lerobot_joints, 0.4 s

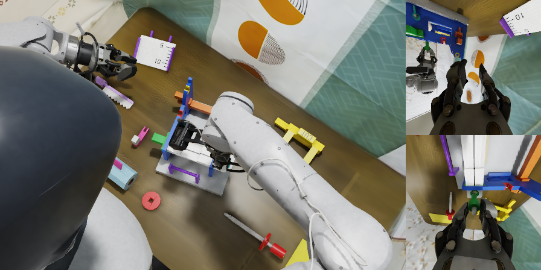R joints 10 -61 -20 -99 -13 -28 70, 376 -88 149, 1 1 -100, 98 21 1, 25. L joints 48 -22 -27 -87 -155 35 0, 454 252 153, 47 -75 -46, 78 60 -19, 24. Camera 113 -203 1105, 28 19 -94, 55 -83 0
{"right_j1.pos": 10.4, "right_j2.pos": -61.1, "right_j3.pos": -19.7, "right_j4.pos": -99.5, "right_j5.pos": -13.2, "right_j6.pos": -28.2, "right_j7.pos": 69.8, "right_grip.pos": 21, "left_j1.pos": 48.1, "left_j2.pos": -22.3, "left_j3.pos": -26.8, "left_j4.pos": -87.4, "left_j5.pos": -154.6, "left_j6.pos": 34.8, "left_j7.pos": 0.0, "left_grip.pos": 20}

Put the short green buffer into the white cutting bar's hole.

{"right_j1.pos": 10.1, "right_j2.pos": -61.1, "right_j3.pos": -19.8, "right_j4.pos": -99.2, "right_j5.pos": -13.7, "right_j6.pos": -28.2, "right_j7.pos": 69.4, "right_grip.pos": 0, "left_j1.pos": 48.1, "left_j2.pos": -22.4, "left_j3.pos": -26.6, "left_j4.pos": -87.3, "left_j5.pos": -154.5, "left_j6.pos": 34.9, "left_j7.pos": 0.1, "left_grip.pos": 21}
